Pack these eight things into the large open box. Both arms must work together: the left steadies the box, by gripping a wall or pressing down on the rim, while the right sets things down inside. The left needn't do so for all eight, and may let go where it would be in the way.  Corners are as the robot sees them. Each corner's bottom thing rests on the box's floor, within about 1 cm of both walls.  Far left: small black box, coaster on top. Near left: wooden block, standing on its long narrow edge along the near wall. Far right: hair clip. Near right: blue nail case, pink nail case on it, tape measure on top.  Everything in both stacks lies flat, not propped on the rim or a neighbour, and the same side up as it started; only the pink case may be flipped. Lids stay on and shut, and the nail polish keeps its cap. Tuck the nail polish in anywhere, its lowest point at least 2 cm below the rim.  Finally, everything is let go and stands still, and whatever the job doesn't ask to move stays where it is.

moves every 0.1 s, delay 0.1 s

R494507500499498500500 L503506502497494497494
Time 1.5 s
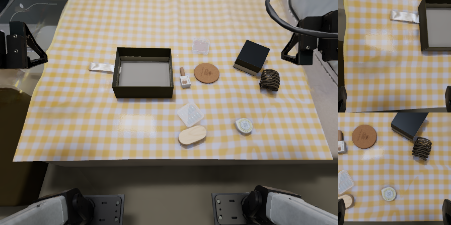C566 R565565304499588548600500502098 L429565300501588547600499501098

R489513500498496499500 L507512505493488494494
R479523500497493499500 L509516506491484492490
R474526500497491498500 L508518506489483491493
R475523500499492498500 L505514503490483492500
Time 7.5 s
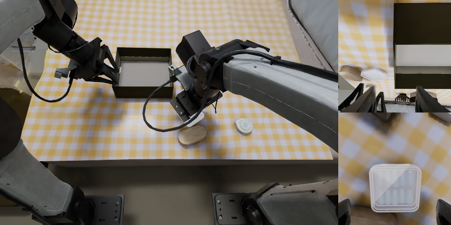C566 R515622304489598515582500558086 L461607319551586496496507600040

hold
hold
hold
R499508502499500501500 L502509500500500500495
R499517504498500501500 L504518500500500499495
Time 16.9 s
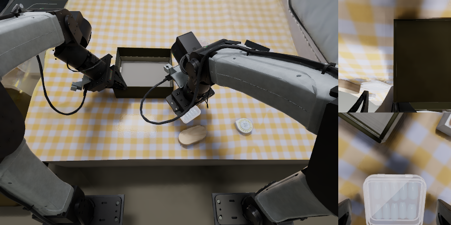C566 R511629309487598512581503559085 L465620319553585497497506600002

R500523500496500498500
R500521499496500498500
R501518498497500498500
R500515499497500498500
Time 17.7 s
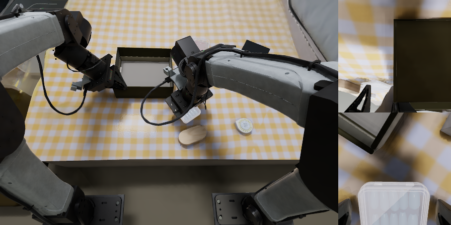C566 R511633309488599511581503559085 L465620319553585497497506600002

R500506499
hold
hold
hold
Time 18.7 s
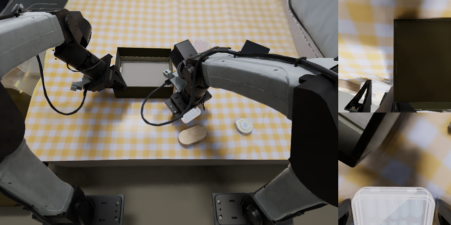C566 R511635310489599510581503559085 L465620319553585497497506600002

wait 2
R501502498
R502503497
R502503498
R502503498
R502503498
R502503497
R502503497
R502503497
R502503497
R502503498
R502503497499500500473
R502503497499500500473
R503503498500500499485
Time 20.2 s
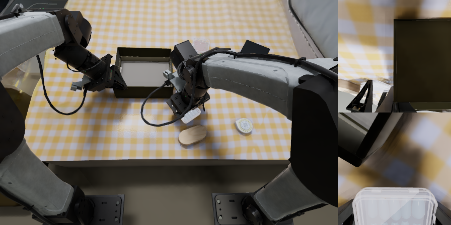C566 R511636309488599509581505559069 L465620319553585497497506600002

R503503498500500499490
R503503498500500499490
R503503498500500499490
R503492498
R503480498
R503461499
R501442501
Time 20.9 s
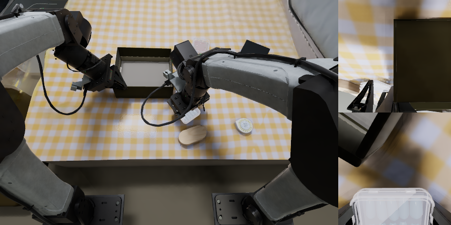C566 R512635308489599507581505559069 L465620319553585497497506600002

R495428510503503500490
R491422514504505500490
R488431516504512498490
R485441517503519496490
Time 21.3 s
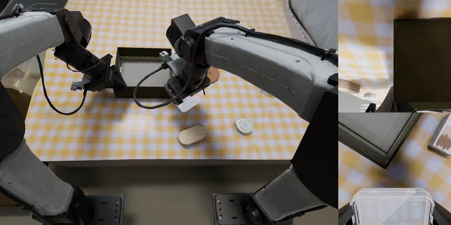C566 R507615316486598513583504556069 L465620319553585497497506600002

R482461518501523494490
R481477520500525493490
R492488512499521493490
R491492515500521493490
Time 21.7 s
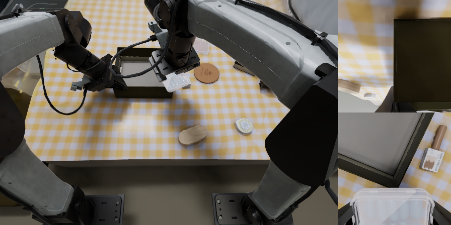C566 R499607324492598517592501540069 L465620319553585497497506600002

R489493518501521494490
R487493519503518495490
R490499515502517495490
R494500511502516494490
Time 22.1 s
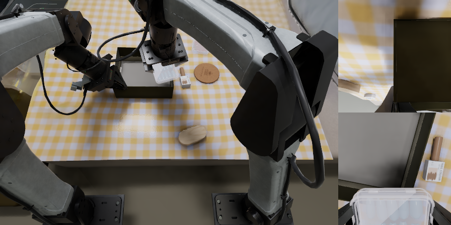C566 R494608330498598518597497525069 L465620319553585497497506600002

R494499512503514495490
R495500510502512495490
R497498507502510496490
R498496506502509496490
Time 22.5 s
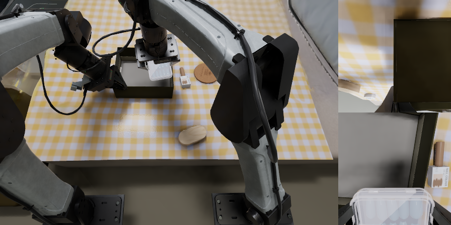C566 R490611335502598519599495514069 L465620319553585497497506600002

R499496503502508496490
R499496503502507496490
R499497502502506496490
R499497503502506496490
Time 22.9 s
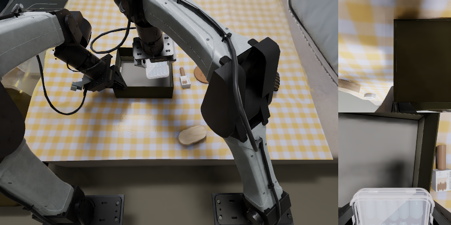C566 R489612337504598520599494509069 L465620319553585497497506600002

R500496502502505496490
R501495500502504497490
R503494498501503497490
R503492498501502497490
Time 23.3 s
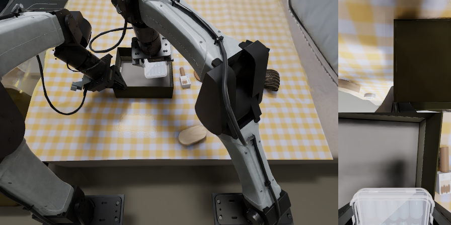C566 R488613338505598520600494506069 L465620319553585497497506600002

R503492498501502497490
R503493498502502497490
R503495498501501497490
R502496498
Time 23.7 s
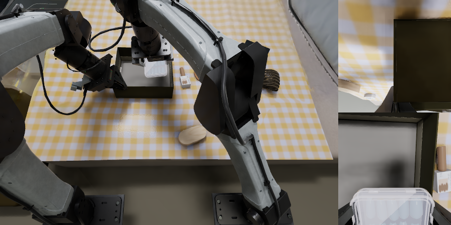C566 R488612338507598521600492505069 L465620319553585497497506600002

R502496499
R501498501
hold
hold
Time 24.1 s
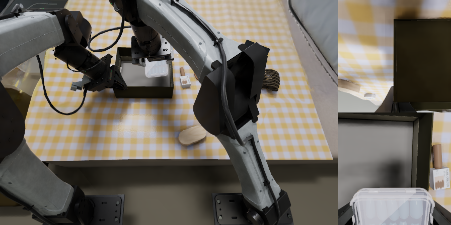C566 R489611337509597521599490504069 L465620319553585497497506600002

hold
hold
hold
hold
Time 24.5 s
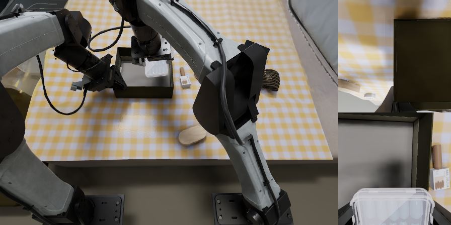C566 R489611338509597521599490504069 L465620319553585497497506600002

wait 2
R500510498498501499490
R500521496495501497490
R501532494492501495490
R501538491491501494490
R500528491493501495490
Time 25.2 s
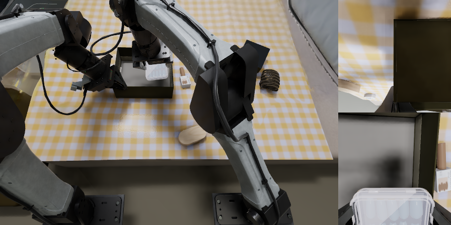C566 R489619337513598515599486504069 L465620319553585497497506600002

R500520491494501497490
R501518491495501497490
R502520491494500497490
R503520490494500496490
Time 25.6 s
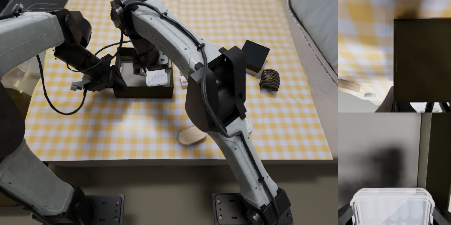C566 R489623336515598513599485504069 L465620319553585497497506600002

R502518491494500497490
R502518491495500497490
R502517491496500498490
R502516491496500498490
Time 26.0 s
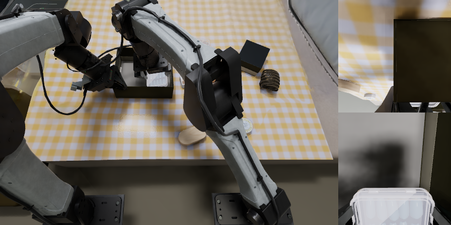C566 R489627335517598509598482505069 L465620319553585497497506600002

R500514494
R497510497
R498509497
R498507496
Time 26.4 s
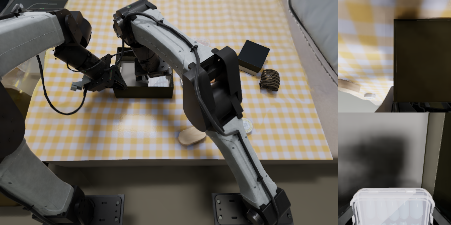C566 R490631334519598507598481506069 L465620319553585497497506600002

R498504497
R498503497
R498501497
R499501497
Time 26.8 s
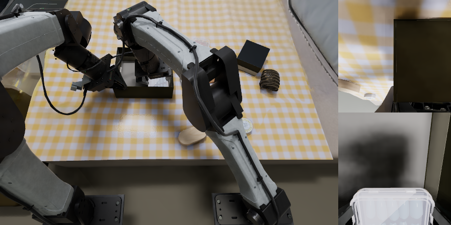C566 R490632334519598508598481506069 L465620319553585497497506600002

R499500497
R499498498
R498496499
R499496499
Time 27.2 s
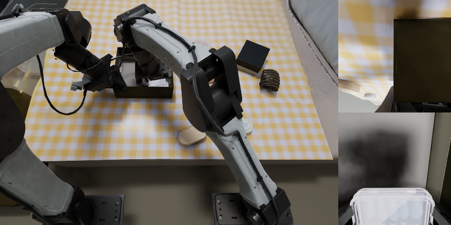C566 R490633334519598507598480506069 L465620319553585497497506600002

R499496499
R499496499
R499496500
R499496500
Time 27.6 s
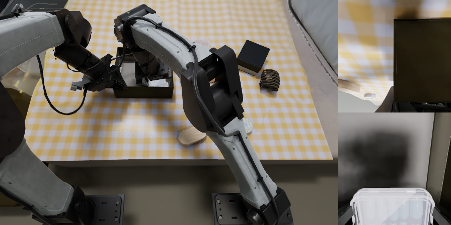C566 R490633334519598507598481505069 L465620319553585497497506600002

R499496500
R499496500
R499496500
R499496500
R499496500
R499496500
R499496500
R499497500
R500497501
R501497501
R502497501
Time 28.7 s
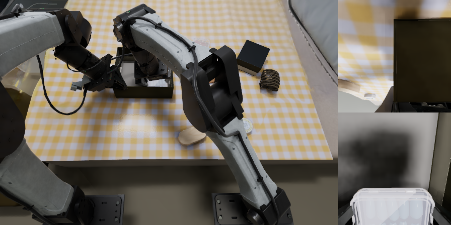C566 R489632333518598507598482506069 L465620319553585497497506600002

R502499500
R502499501
R502499501500500499514
R502499501500500499508
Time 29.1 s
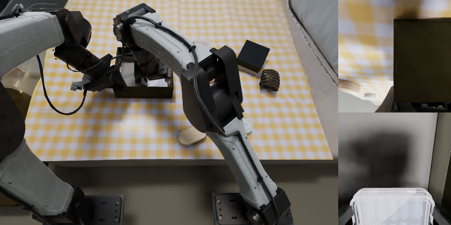C566 R489632333518598507598482506071 L465620319553585497497506600002

R502500501500500499505
R502502500
R502503500
R502503501
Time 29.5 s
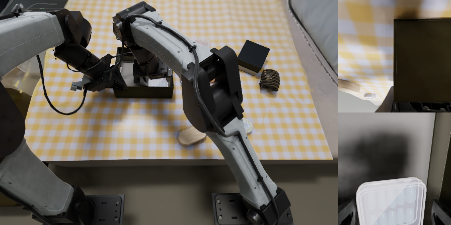C566 R489631333518598507598482506077 L465620319553585497497506600002

R501503501
R504502500500500499482
R507502499500500499482
R508502498500500499490
R507502499
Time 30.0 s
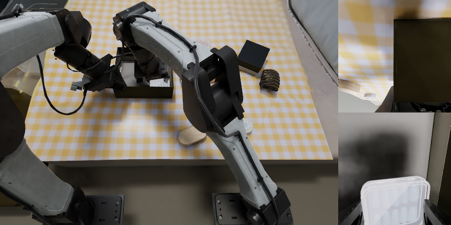C566 R490631332519598506598481506060 L465620319553585497497506600002

R503502502
R501502503
R501503503
R501503503
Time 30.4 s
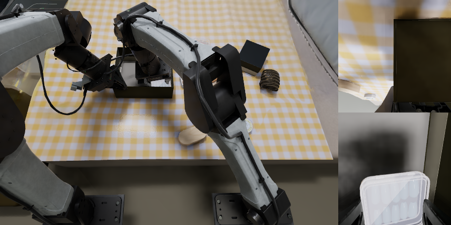C566 R490631332519598506598481506060 L465620319553585497497506600002

R501503503
R501502503
R501501503
R501500503
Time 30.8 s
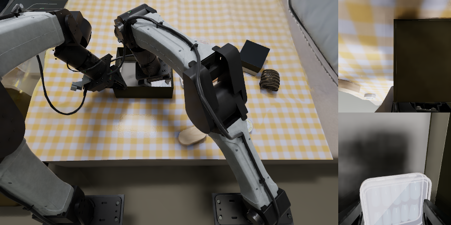C566 R490632332519598506598481506060 L465620319553585497497506600002

R501499502
hold
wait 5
R500488501502500502500
R501477502504500503500
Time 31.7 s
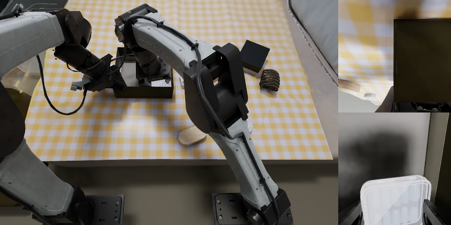C566 R491631332518598507598481506060 L465620319553585497497506600002

R502458503508500505500
R502445503511500507500
R506441508512501508500
R509442513513501508500
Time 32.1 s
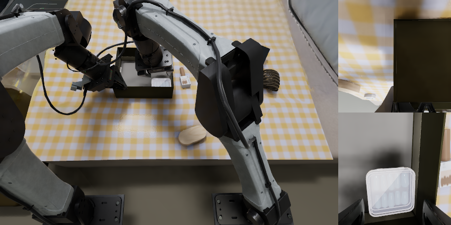C566 R491614334511598518599489504060 L465620319553585497497506600002

R518466523509502505526
R523486531507503503526
R526499536505503502515
R516503528504502501500
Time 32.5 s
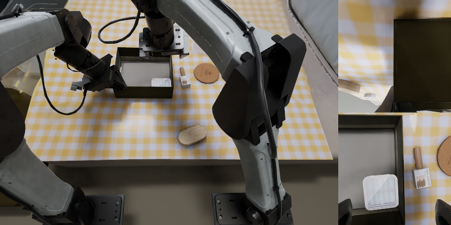C566 R500605341508597525600492498085 L465620319553585497497506600002

R512507530504501502500
R510513533505501502500
R514520539505501502500
R511522534503501502500
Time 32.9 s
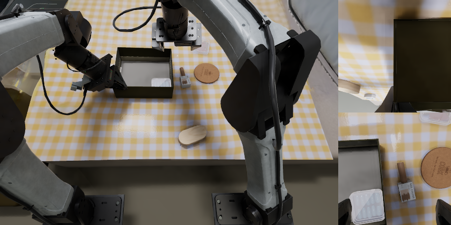C566 R507603348507595530600494495085 L465620319553585497497506600002

R512529535503502502500
R510535536502501502500
R512538539503502502500
R509537532
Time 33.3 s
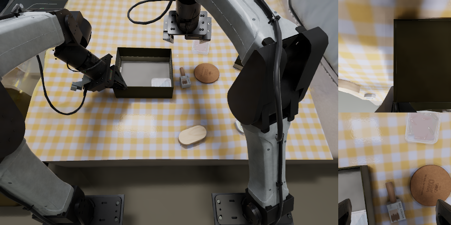C566 R515606357508594534599495490085 L465620319553585497497506600002

R510537533502501502500
R510537535502501502500
R513539539503501503500
R509538533502501503500
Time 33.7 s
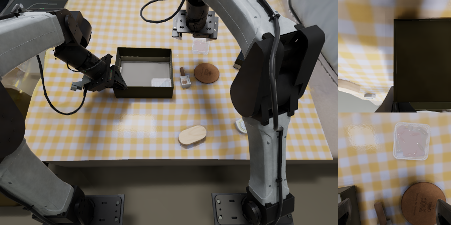C566 R522611365509593536599496487085 L465620319553585497497506600002

R506534531502500503500
R502529529503499504500
R500528529503499504500
R501529526502499504500
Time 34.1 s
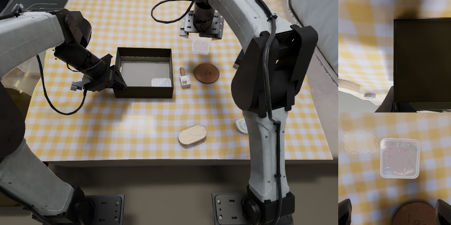C566 R527615371510592538599496484085 L465620319553585497497506600002

R499528523501499504500
R497527520501499504500
R495526518501499504500
R495525517500499503500
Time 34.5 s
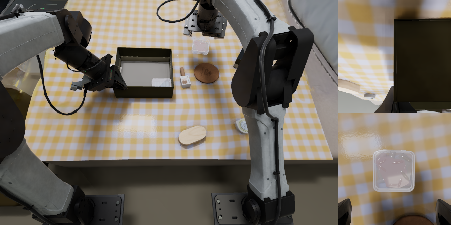C566 R530617375510591540598497483085 L465620319553585497497506600002

R495525518500499503500
R496526516500499503500
R498529511498499503500
R496528508497499503500
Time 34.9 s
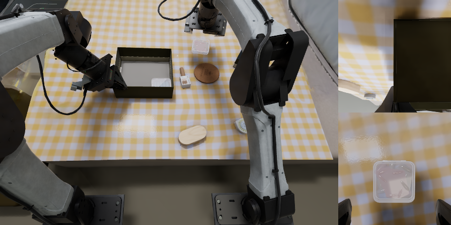C566 R531617378509590542598498482085 L465620319553585497497506600002

R494528508498498503500
R492527507498498503500
R491526506498498503500
R491526505497498503500
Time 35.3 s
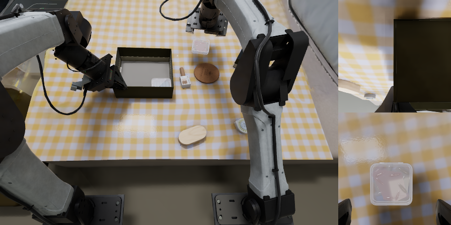C566 R532618379509590542598498481085 L465620319553585497497506600002

R491526505497498503500
R492524505498498502500
R494515504
R496503504
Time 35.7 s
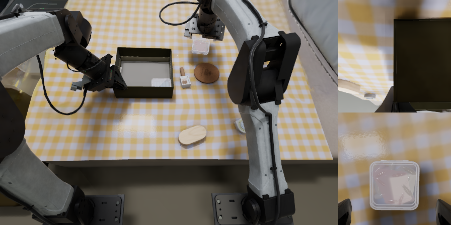C566 R531625379507592539598500483085 L465620319553585497497506600002

R497499502
hold
hold
hold
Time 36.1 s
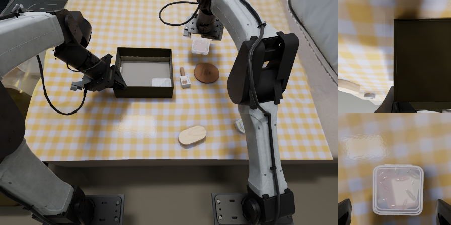C566 R530624380506591541599501483085 L465620319553585497497506600002

hold
R500501498
R501501498
R501500498
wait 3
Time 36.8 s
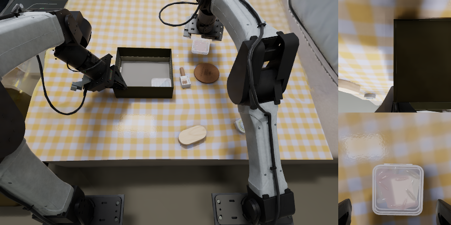C566 R530625380507591540599500483085 L465620319553585497497506600002

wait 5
R502505501
R503509503501501500500
R503512505
R502509507503501500500
R502503511505501501500
R503504511505501501500
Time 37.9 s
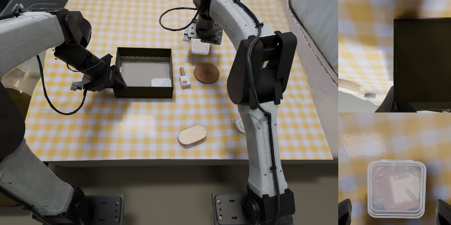C566 R530630379507592538599500483085 L465620319553585497497506600002

R503503511505501500500
R504502511505501500500
R505501511505501500500
R505499509504501500500
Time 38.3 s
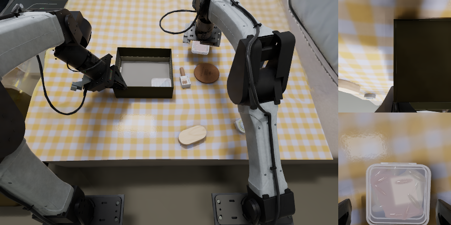C566 R530632380507591540599500483085 L465620319553585497497506600002

R505498508504501500500
R505496508504501500500
R505496507503501500500
R505494507503502500500
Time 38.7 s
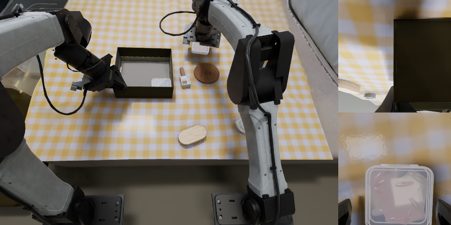C566 R530633381507591540599500483085 L465620319553585497497506600002

R505494507504502500500
R505494507503501500500
R504494506503501500500
R502495503
